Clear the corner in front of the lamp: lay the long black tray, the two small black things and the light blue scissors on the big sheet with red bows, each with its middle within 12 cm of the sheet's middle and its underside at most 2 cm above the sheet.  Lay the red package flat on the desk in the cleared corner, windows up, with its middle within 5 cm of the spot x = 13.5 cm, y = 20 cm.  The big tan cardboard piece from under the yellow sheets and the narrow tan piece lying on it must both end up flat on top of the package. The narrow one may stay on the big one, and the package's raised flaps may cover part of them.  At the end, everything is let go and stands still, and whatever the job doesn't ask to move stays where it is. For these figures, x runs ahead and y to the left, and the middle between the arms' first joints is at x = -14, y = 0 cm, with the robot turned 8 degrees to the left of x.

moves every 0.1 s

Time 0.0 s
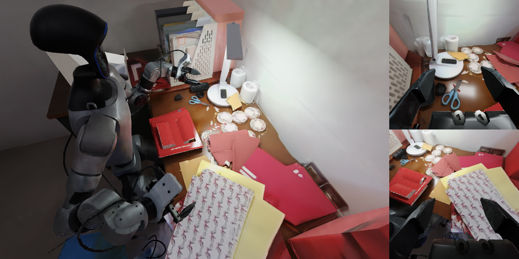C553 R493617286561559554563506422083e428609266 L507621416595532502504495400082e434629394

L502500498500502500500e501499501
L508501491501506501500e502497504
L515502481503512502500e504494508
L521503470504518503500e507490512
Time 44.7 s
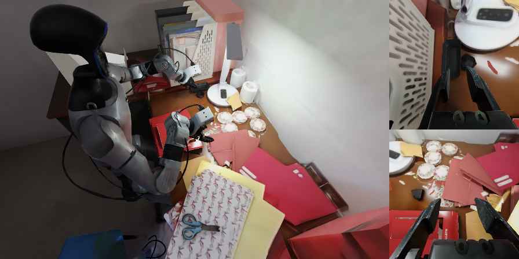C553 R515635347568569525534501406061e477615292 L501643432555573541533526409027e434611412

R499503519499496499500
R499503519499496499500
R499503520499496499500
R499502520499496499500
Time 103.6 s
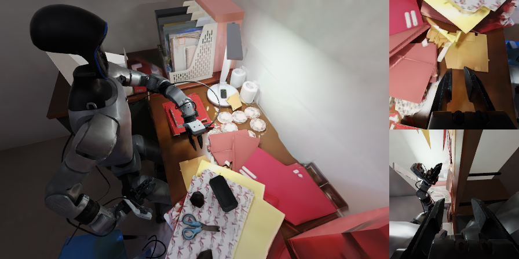C553 R461658307566509575490599497047e413614280 L505647334528570435408499460019e459610394

L497500494
L498500494
L498499496
L499499498
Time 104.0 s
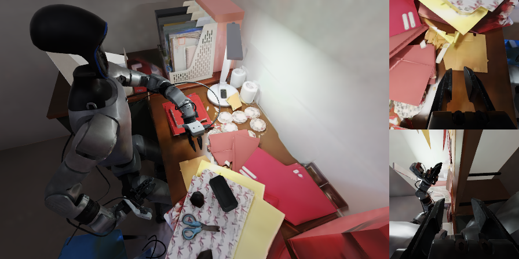C553 R461658307566509575490599497047e413614280 L504647333527571434408500462019e459610393

L499499498
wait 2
L504510489
L509520479
L509517484
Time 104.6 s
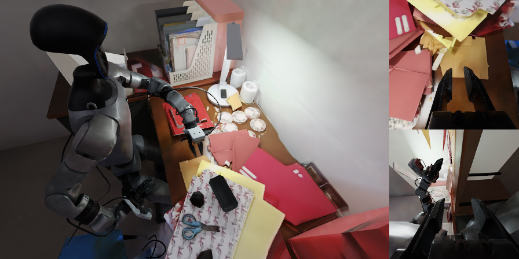C553 R461658307566509575490599497047e413614280 L505650327526570434407500464019e460612389

L511521487
L511524482
L509520485
L505516498
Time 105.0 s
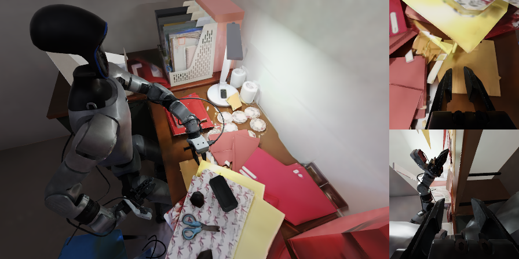C553 R461658307566509575490599497047e413614280 L508656322527570434407500463019e462613381

L501512503
L499511500
L498512499
L497512500
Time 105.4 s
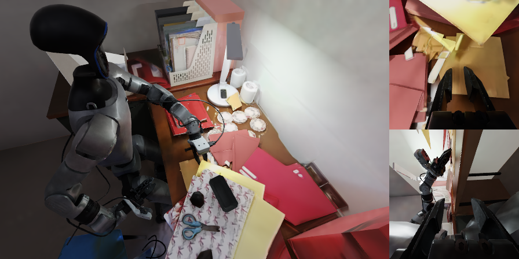C553 R461658307566509575490599497047e413614280 L509658322528570434407502463019e462614381

L497513501
L496513502
L495513503502499503500
L494513504502499503500
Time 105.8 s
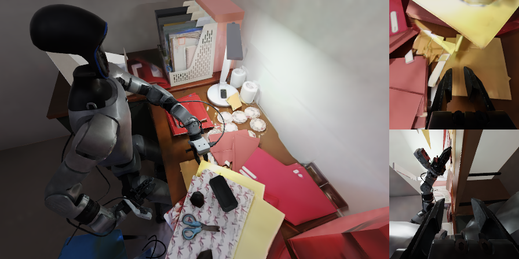C553 R461658307566509575490599497047e413614280 L510658321528568433407502463019e462614380

L494513504502499503500
L488512505502499503500
L482512506503499504500
L477512505503499504500
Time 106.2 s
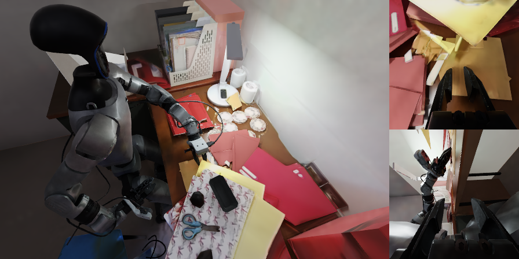C553 R461658307566509575490599497047e413614280 L509658321530568433407504463019e461615381

L476512506503499505500
L475512505502500505500
L474511505501500505500
L474511505502500505500
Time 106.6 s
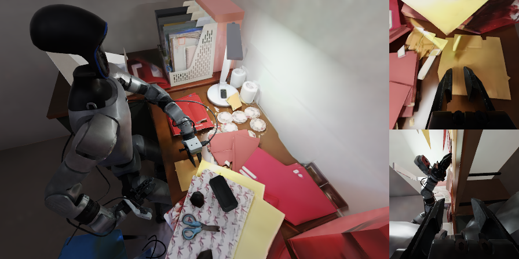C553 R461658307566509575490599497047e413614280 L503658322531567433407504462018e458617385

L474511504502500505500
L474512505502500505500
L474512505502500505500
L474511505502500505500
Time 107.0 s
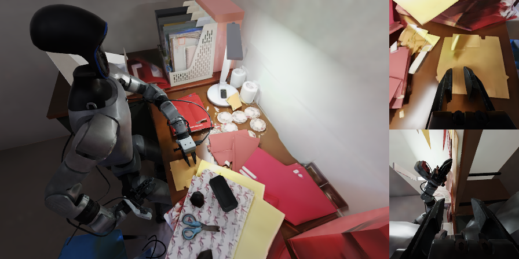C553 R461658307566509575490599497047e413614280 L498658322531567433408505462018e455619388

L473511505502500505500
L473511504502500505500
L473512504502501505500
L473512505502501506500
